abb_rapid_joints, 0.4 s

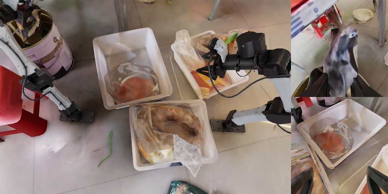R joints 59 75 114 -76 -7 -5, 136 -184 427, 30 75 -59, 93 -37 0, 74. L joints 40 98 138 -76 49 53, 353 581 473, 89 -24 -38, -39 -84 -38, 31. Camera -282 28 1020, 39 2 -92, 6 -100 1
T_ROB_R: MoveAbsJ [58.8,75.0,114.0,-75.5,-7.4,-5.5], vmax, fine, tool0;
T_ROB_R: g_MoveTo 73.5;
T_ROB_L: MoveAbsJ [40.1,97.8,138.4,-76.0,49.2,52.7], vmax, fine, tool0;
T_ROB_L: g_MoveTo 31.1;

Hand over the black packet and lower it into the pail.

T_ROB_R: g_MoveTo 73.7;
T_ROB_L: MoveAbsJ [43.4,98.6,129.0,-67.3,45.8,39.7], vmax, fine, tool0;
T_ROB_L: g_MoveTo 0.0;
